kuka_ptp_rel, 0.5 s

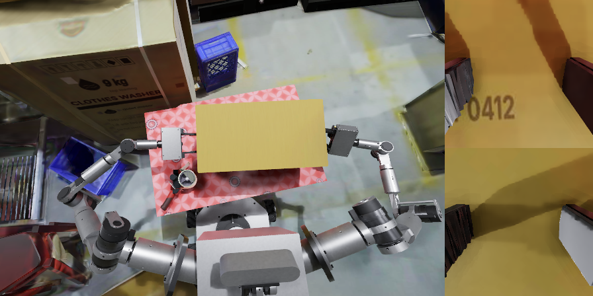R joints 90 -50 -75 -70 134 78 32, 402 -391 189, 30 93 -20, -59 1 -81, 71. L joints 56 49 -54 -95 -123 39 -97, 409 164 190, 7 -94 -34, 97 -2 26, 72. Camera 103 65 1116, 28 -2 -96, -7 -100 0

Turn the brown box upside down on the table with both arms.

R: PTP_REL {A1 1.57, A2 1.17, A3 -3.43, A4 2.00, A5 -0.72, A6 0.10, A7 6.98}
R: GRIP(71.7)
L: PTP_REL {A1 -1.71, A2 1.72, A3 1.77, A4 5.53, A5 -3.08, A6 4.62, A7 -3.47}
